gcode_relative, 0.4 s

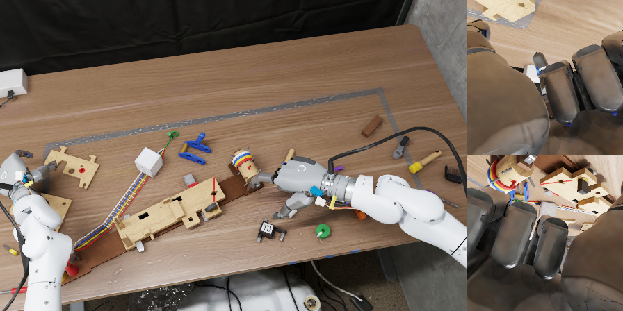R 423 -77 144, 3 40 -92, -91 -37 -18, 77, tips -73 -118 233, -71 -211 234, -30 -145 134, -9 -147 130, 10 -154 122. L 672 489 70, 45 -22 -86, 48 88 3, 58, tips -67 135 226, -67 204 227, -30 153 127, -9 155 123, 10 161 115. Camera 47 80 1131, 46 -9 -88, -19 -98 0

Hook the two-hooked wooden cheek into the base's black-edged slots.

T1 G91 G1 X0.0 Y0.0 Z0.0 A0.0 B0.0 C0.0 S80.2
T2 G91 G1 X4.7 Y0.5 Z-13.7 A0.0 B0.0 C0.0 S61.0
